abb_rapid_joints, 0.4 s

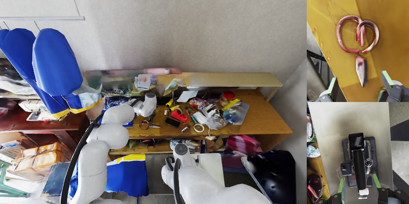R joints -30 -22 66 -171 27 158 101, 295 -173 73, 8 -16 -98, -100 0 -8, 55. L joints 3 46 -26 -87 24 127 -111, 678 57 71, 0 0 -100, 99 -14 0, 87. Camera -50 11 1087, 70 2 -72, 2 -100 -1
T_ROB_R: MoveAbsJ [-29.5,-22.0,66.3,-171.4,27.0,158.0,100.9], vmax, fine, tool0;
T_ROB_R: g_MoveTo 54.9;
T_ROB_L: MoveAbsJ [2.6,46.1,-25.7,-86.6,23.7,127.4,-111.1], vmax, fine, tool0;
T_ROB_L: g_MoveTo 87.3;

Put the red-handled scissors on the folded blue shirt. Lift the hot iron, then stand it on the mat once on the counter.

T_ROB_R: MoveAbsJ [-34.4,-19.6,70.6,-171.6,25.3,161.1,102.0], vmax, fine, tool0;
T_ROB_R: g_MoveTo 54.5;
T_ROB_L: MoveAbsJ [1.9,47.8,-25.1,-85.1,23.8,127.5,-111.2], vmax, fine, tool0;
